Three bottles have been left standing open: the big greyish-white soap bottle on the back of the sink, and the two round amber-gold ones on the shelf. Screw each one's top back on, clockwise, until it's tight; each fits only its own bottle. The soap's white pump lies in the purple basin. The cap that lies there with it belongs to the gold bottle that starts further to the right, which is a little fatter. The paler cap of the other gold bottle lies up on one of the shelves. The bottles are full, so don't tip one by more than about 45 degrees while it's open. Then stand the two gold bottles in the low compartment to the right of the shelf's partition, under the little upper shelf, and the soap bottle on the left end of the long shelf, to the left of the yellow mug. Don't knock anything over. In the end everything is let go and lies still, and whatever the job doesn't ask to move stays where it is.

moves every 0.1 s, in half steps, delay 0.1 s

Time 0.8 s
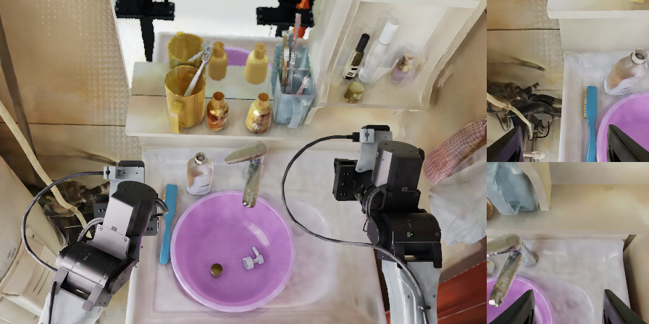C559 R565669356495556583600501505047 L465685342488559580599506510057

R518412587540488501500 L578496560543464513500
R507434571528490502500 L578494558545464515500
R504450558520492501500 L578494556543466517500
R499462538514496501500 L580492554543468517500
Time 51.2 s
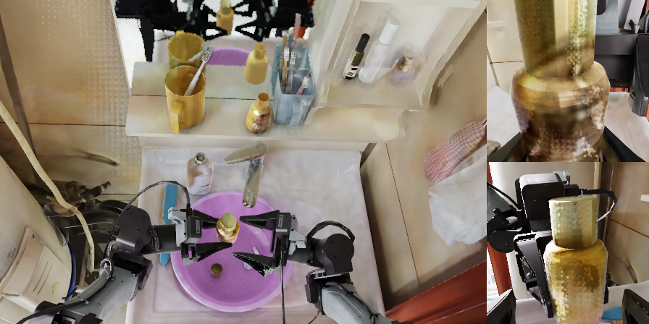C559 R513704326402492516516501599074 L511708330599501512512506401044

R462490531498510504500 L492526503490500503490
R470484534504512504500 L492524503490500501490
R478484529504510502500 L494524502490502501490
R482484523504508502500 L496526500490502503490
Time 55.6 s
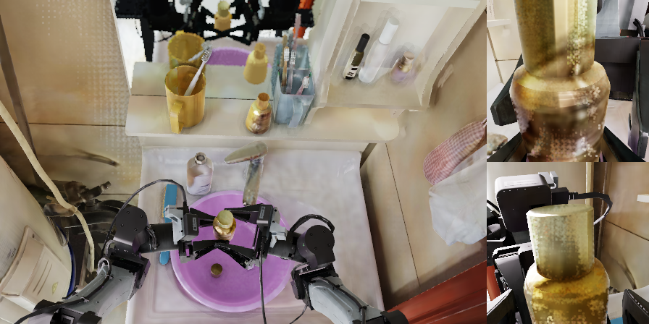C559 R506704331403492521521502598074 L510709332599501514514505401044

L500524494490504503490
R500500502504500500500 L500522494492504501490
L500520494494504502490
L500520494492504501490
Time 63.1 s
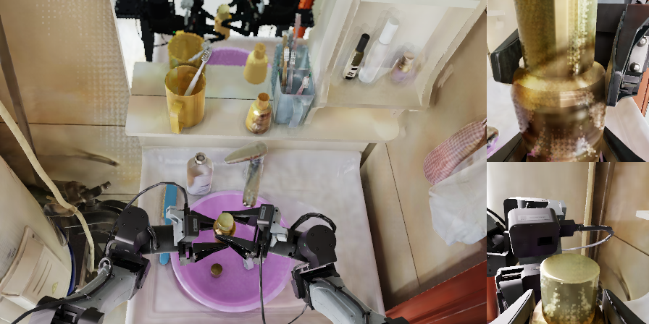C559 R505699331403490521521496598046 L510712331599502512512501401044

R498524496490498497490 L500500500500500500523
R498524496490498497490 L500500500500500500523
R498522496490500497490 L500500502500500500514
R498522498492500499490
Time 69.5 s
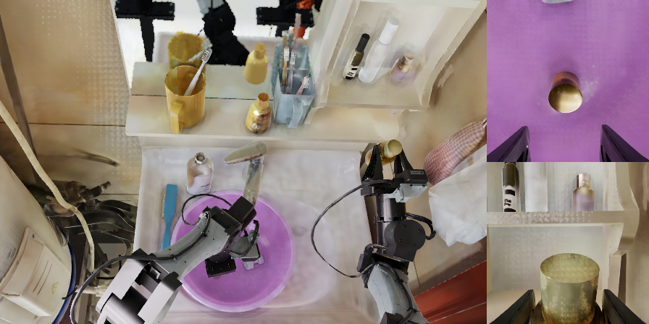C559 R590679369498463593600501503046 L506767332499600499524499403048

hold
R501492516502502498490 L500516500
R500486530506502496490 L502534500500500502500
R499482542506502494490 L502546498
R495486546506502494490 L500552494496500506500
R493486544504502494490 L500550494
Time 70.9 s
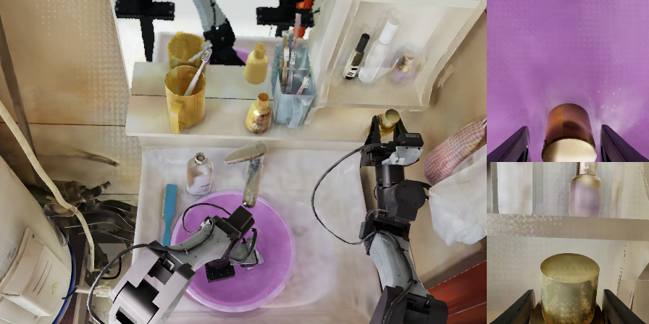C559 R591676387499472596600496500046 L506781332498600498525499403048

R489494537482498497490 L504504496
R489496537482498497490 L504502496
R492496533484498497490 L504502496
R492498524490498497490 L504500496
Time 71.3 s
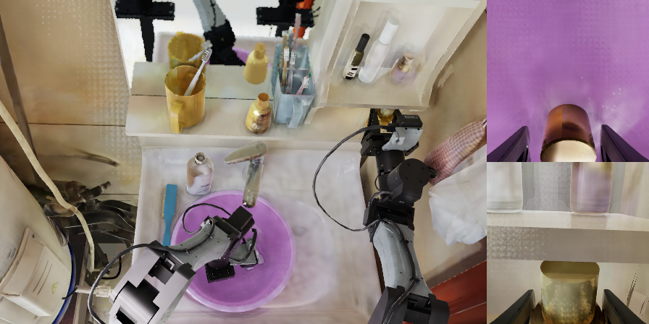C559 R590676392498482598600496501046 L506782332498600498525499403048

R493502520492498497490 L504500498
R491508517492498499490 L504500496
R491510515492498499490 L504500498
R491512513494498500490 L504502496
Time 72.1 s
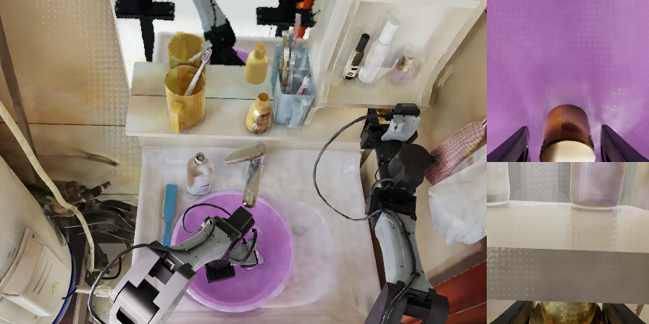C559 R590677396499489599600495501046 L506782332498600498525499403048

R492512505 L504500498
R492512505 L502500498
R492512505
R492512505
R492512505
R492512503
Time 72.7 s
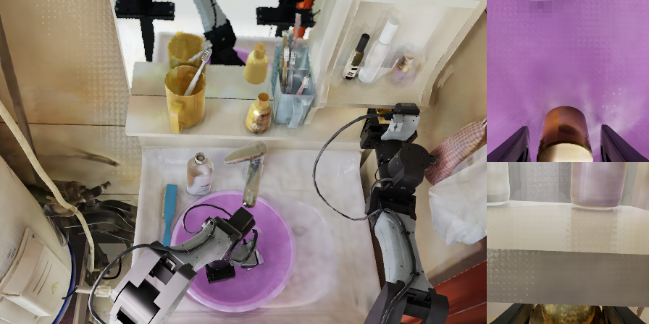C559 R590677397499489599600495501046 L507782331497600498524499403048

R492512503
R494510502
R496512502
R496512502
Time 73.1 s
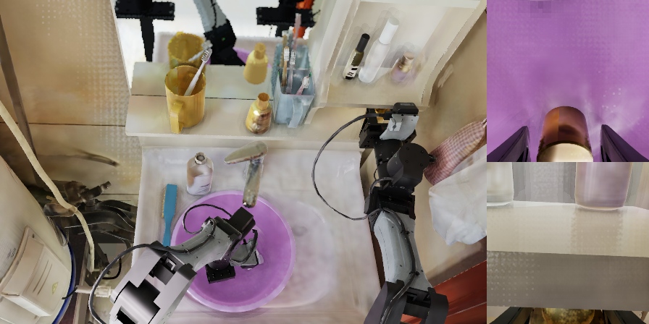C559 R590677397498489599600495501046 L507782331497600498524499403048

R496512502
R496512502
R498510502
R496510502
R498510502
R498510502
R498510502
R498510502
R498510502
R498510502
R498510502
R498510502
R498510502
R498510502
R500506500498500500521 L500500500500500500469
R502502500500500500521 L500500500500500500469
R502498498500500500513 L500500500500500500485
R504488494 L500500500500500500489
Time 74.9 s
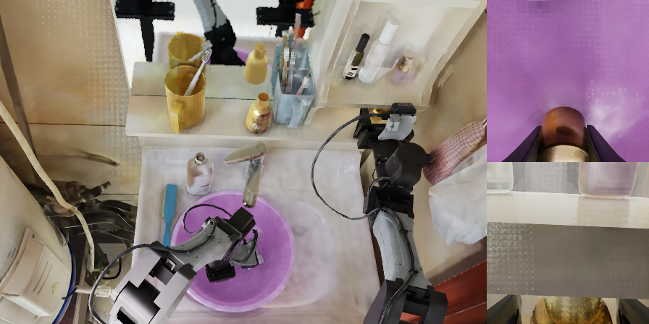C559 R589679398498491600600495502066 L507782331497600498524499403029

R505484492 L500500500500500500489
R505484492 L500500500500500500489
R504482470 L500476500
R506484448 L500452500
R506484414 L502418502506500496490
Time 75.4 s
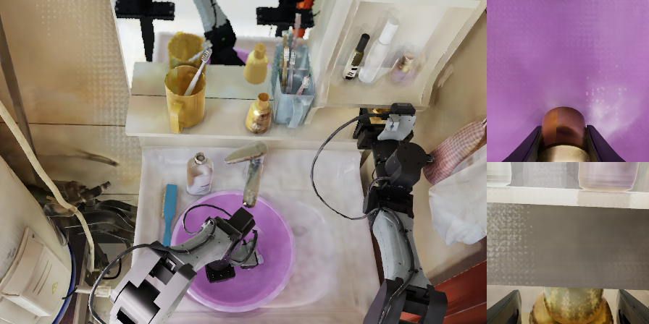C559 R589682397498493600600496502066 L505782329495600495524496403029

R506468386508502499500 L509384513515500489490
R503454372512502499500 L511350515521498483490
R503456370512504499500 L507338511523496482490
R476474392508506501500 L496352504518478479490
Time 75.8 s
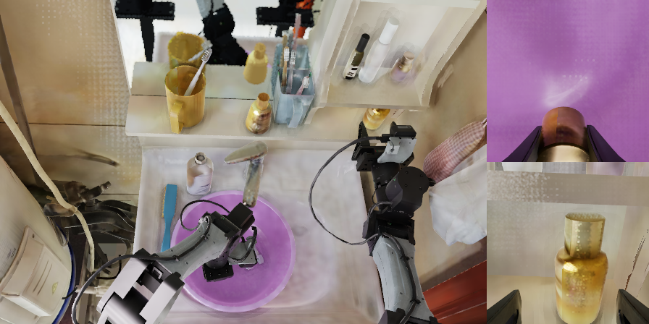C559 R587680380497492600600495502066 L504764328498600499524500403029

R450488414506510502500 L486368501512458479490
R420498438502514504500 L472388502500428476490
R401506453500520506500 L462400503492402471490
R405506457502528506500 L457404507490384469490
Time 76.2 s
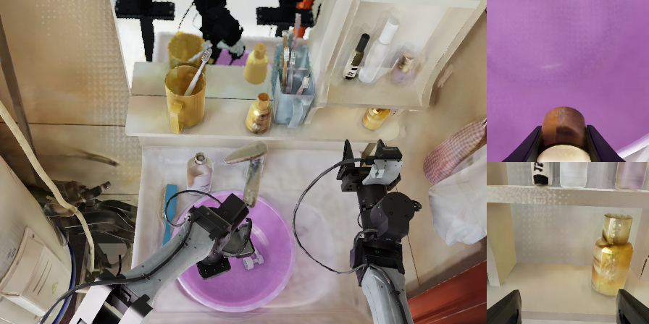C559 R570680371496492600600497504066 L499748327504600500549498413029

R417508458502534506500 L462404503488376467490
R424508463502538506500 L464404499486374465490
R428504467502540506500 L460406497484372465490
R427506483502544504500 L458410493482372465490
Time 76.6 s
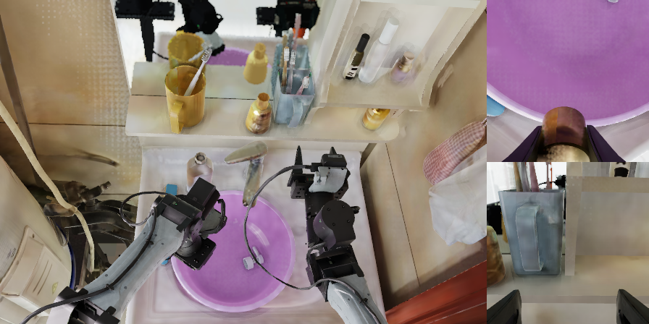C559 R549681367501493600600498499066 L492737327515599500586487450029

R424508501500548504500 L457412491480372467490
R421490512504550504500 L455416487478372466490
R421476514506552504500 L453418487476372466490
R441474518506548504500 L453420489476372466490
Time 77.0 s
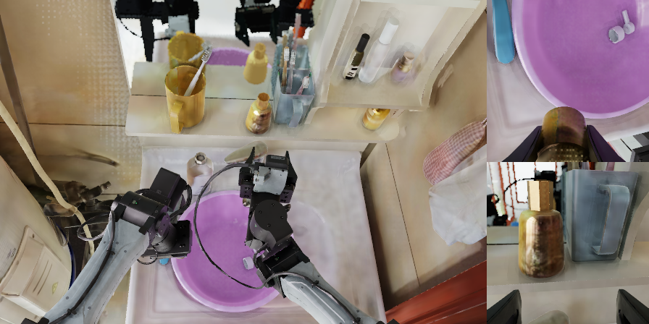C559 R527686368514494599599496486066 L484725326527596506596473511029

R456478521506544504500 L453420489476372466490
R494478526506534504500 L453418491478372466490
R518476529504524504500 L452412493480372467490
R532474524504516504500 L452410497482374467490
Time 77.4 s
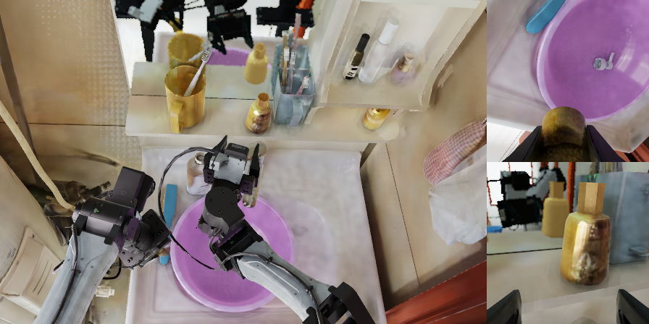C559 R515687374529493596596495471066 L475715324532594513566468568029

R531472522506512506500 L452410497484378469490
R533476518506510506500 L462428497488400473490
R533480514504510504500 L472442498492422477490
R529480510504508504500 L482462499495450486490
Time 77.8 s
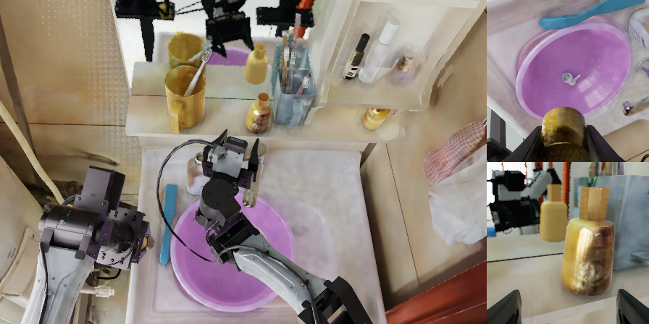C559 R515686376531493595595495469066 L468704323533591524512470595029

R528478506506508504500 L488472499499470490490
R528478506506508504500 L490476499502484494490
R528480506506506504500 L490478499504490496490
R528480506506506506500 L492478501506492496490
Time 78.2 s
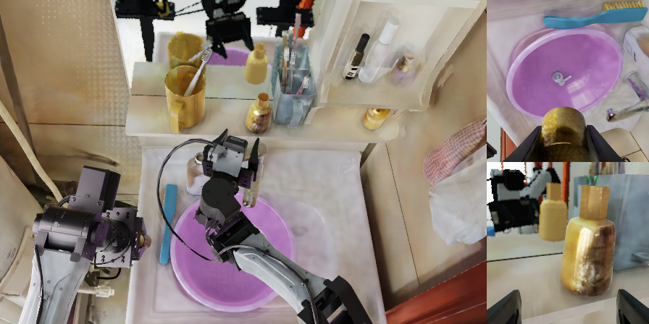C559 R515686376531493595595495468066 L467703323533591525501473596029

R530478506506506506500 L492478501506494498490
R530480506506508506500 L492478501506494498490
R528480504506508506500 L492478501506494498490
R528480504506506504500 L492480499506494498490
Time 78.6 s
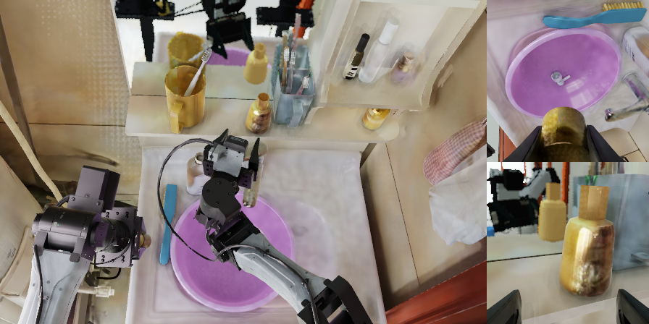C559 R515686377531493595595495468066 L467703323533591525500473596029

R528480504506506504500 L492482499506494498490
R528480504506506504500 L492480499506496498490
R528480504504506504500 L492480499506496498490
R528480504504506504500 L492480499506496496490
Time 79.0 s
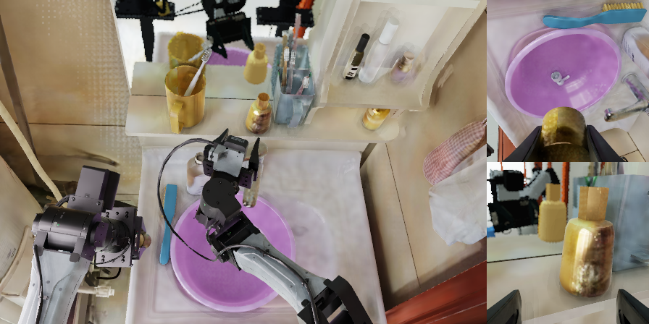C559 R515686377531493595595495468066 L467703323533591525500473596029

R528480504506506504500 L492480499506496498490
R528478504506508506500 L492482499506496498490
R528480504506508506500 L492482499506496498490
R528480504506506504500 L492482499506496498490
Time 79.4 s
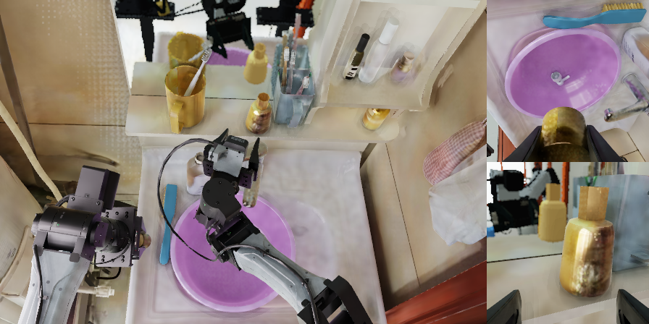C559 R515686377531493595595495468066 L467703323533591525500473596029

R526480506506506504500 L492482499506496498490
R528480506504506504500 L492482499506496498490
R528482504504506504500 L492482499506496498490
R528480504504506504500 L492482499506496498490
R528480504506506506500 L494482500506496498490
R528480504506508506500 L496486500
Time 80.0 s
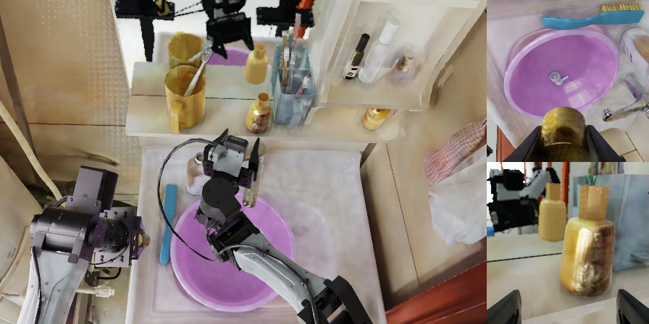C559 R515686377531493595595495468066 L467702323533591527499472596029

R528480504506508506500 L498492500
R528480504506506506500 L498496500
R528480504506506504500 L498496502
R526480504506506504500 L498496502
R541472513508508507500
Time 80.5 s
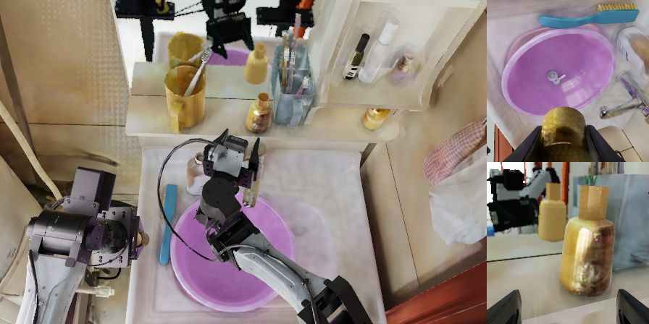C559 R515686377531493595595495468066 L466701323533590528498471596029

R553466522507510509500
R560462524509510509500
R555460522509508509500
R543464519509506509500
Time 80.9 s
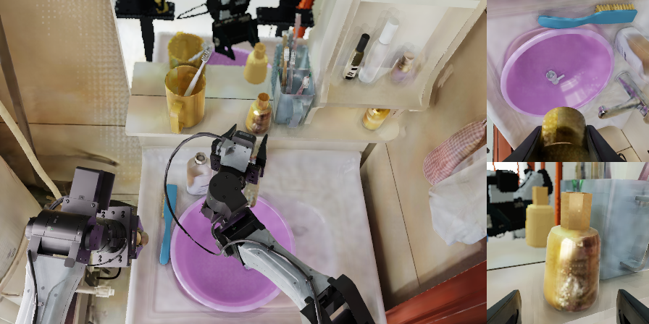C559 R520685379535493593593496464066 L466700323533590529498470595029

R531464512509504509500
R524470508507502509500
R516480505506500506500
R512484505506500506500
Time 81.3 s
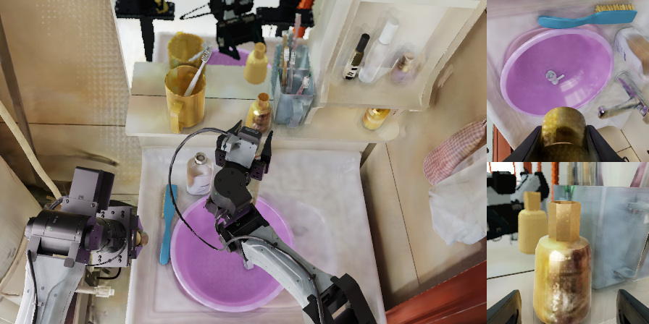C559 R522683380536492593593496463066 L466700323533590529498470595029

R508486505504498504500
R506488504504498504500
R504490502504498504500
R500492502
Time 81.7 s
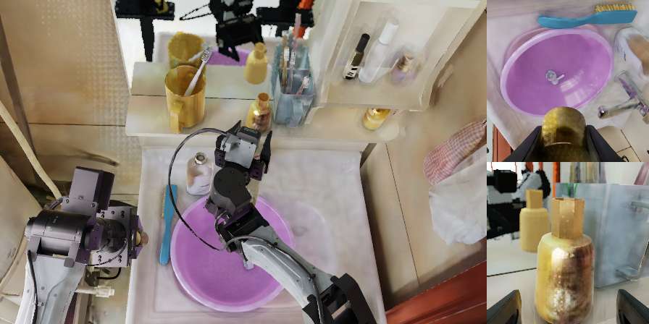C559 R522684380536492593593496464066 L466700323533590529498470595029

R504490502
R508488503504500504500
R508482501506500506500
R508480501506500506500
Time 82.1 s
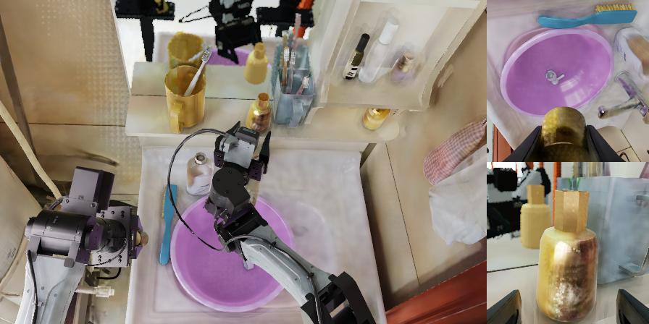C559 R521685381535493593593495464066 L466700323533590529498470595029

R508480501506500506500
R508480501506500506500
R508480501506500506500
R508480501506500506500
R508482501506500506500
R508484499504500504500
R506486498
R506486498
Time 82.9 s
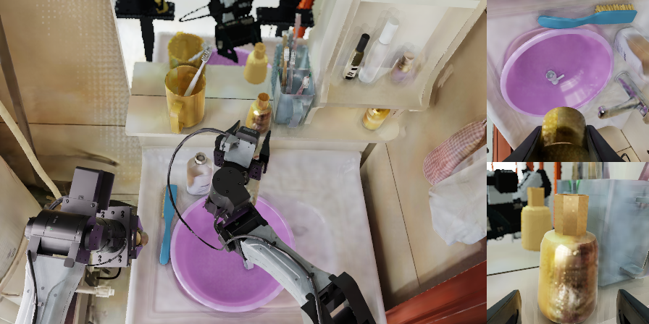C559 R521685381535493593593496464066 L466700323533590529498470595029

R506486498
R506484498
R506484498
R506486498
R506486496
R506486496
R506486496
R506486496
R506486496
R506486496
R506486496
R504488496
R504488496
R504488496
R504488496
R509486513
R514482527
R519484541
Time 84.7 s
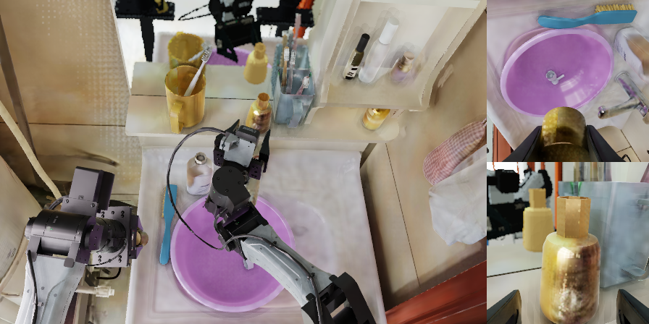C559 R521683382535493594594497465066 L466700323533590529498470595029

R523498550
R515518547
R507534545494498496500
R502536534494498496500
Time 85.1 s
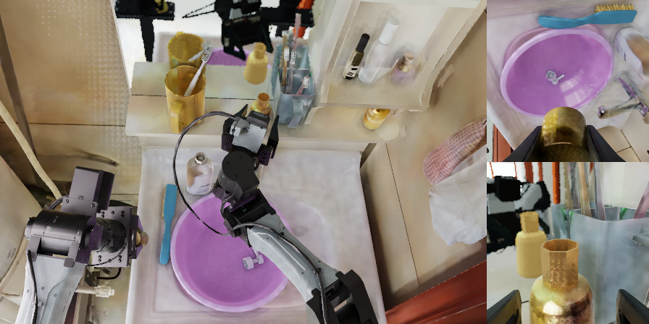C559 R525678387535490593594500465066 L466700323533590529498470595029

R500532526494500496500
R501528520
R501528516
R501528516494502498473
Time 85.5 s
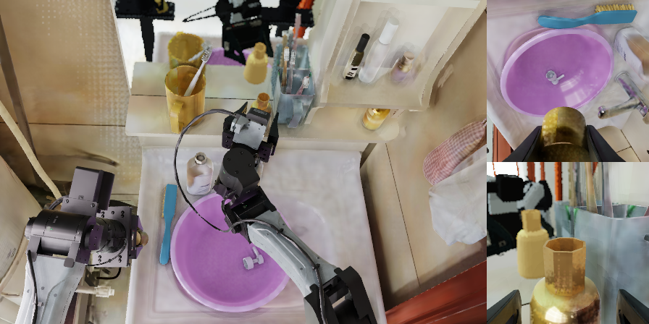C559 R525678389534490593594500466066 L466700323533590529498470595029

R501530516494502498473
R501528516496502498487
R503530514496502496493
R503530514494502496493
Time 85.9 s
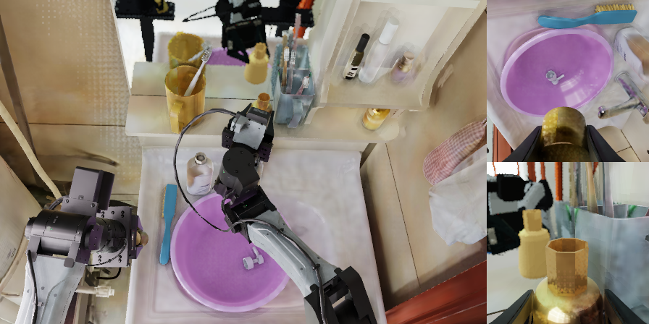C559 R525678389534491594594500466047 L466700323533590529498470595029

R503530514494502496493
R503530514494502496490
R503530514494502496490
R501510512494502496490
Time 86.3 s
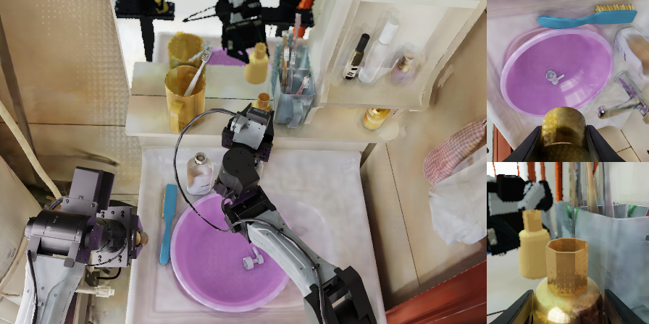C559 R525678389534490594594501466047 L466700323533590529498470595029

R501492510494502496490
R496478494
R492468477
R480466438
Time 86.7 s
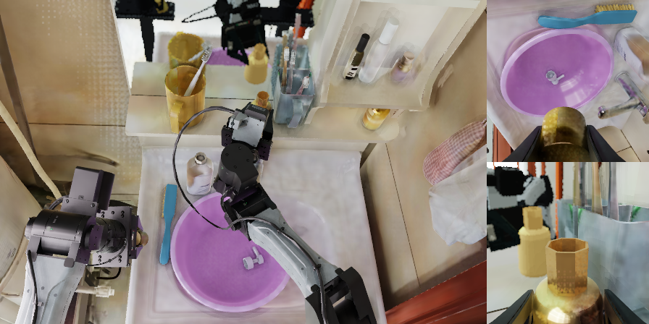C559 R524678389534493594594497466047 L466700323533590529498470595029

R473462404
R462480379504494500490
R465500375504488500490
R467544393500476498490
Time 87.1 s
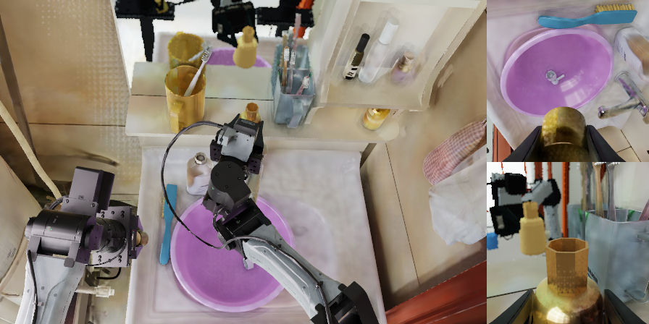C559 R517675377530492595595499470047 L466700323533590529498470595029

R460578409498466496490
R451598420496454496490
R441602426498444496490
R435598425500438500490
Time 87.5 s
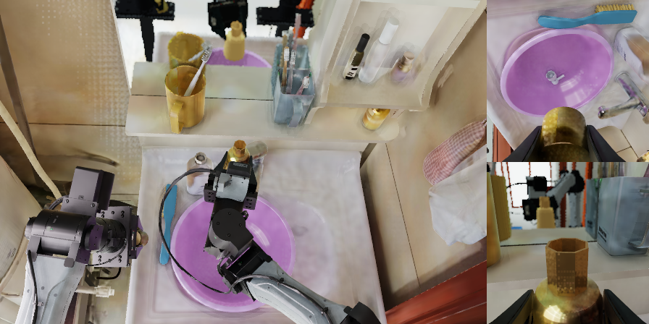C559 R512688362513492599599497487047 L466700323533590529498470595029

R431594423502436502490
R429590423502436498490
R429586425502434494490
R436574437507436482490
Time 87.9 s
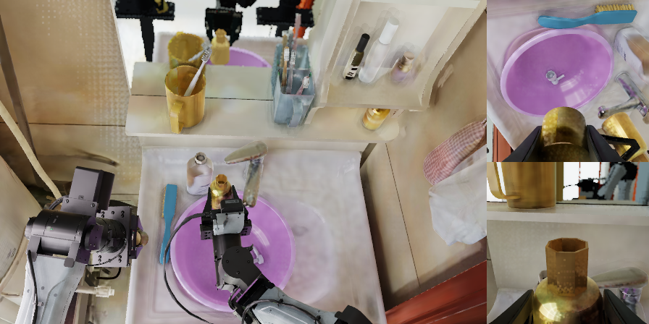C559 R504703351483491598599499517047 L466700323533590529498470595029

R440568448512436471490
R443564458517438459490
R451556462523438452490
R456548465528440450490
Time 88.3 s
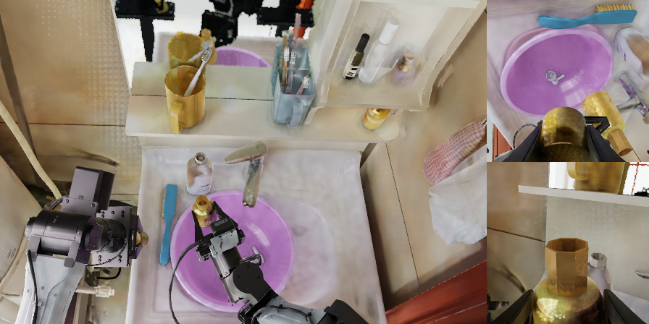C559 R496711344453488587588488546047 L466700323533590529498470595029

R457546461530440450490
R455546457527446456490 L516502505
R457546455525454464490 L533504512
R461544457518468475490 L545506517
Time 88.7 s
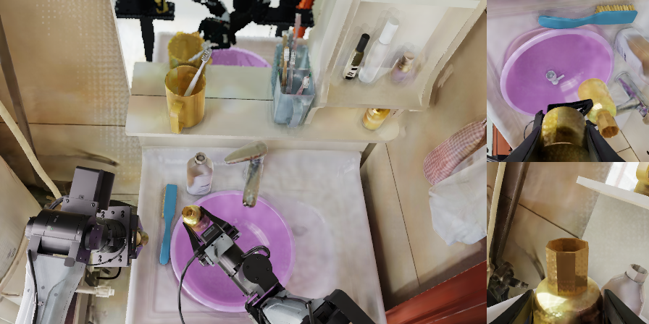C559 R490716341429491570568465564047 L467701323533590528497471596029

R466540464511480483490 L553504520
R476534472507490488490 L547504517502498504490
R481528479505496492490 L541504517
R485520481504498494490 L529508516
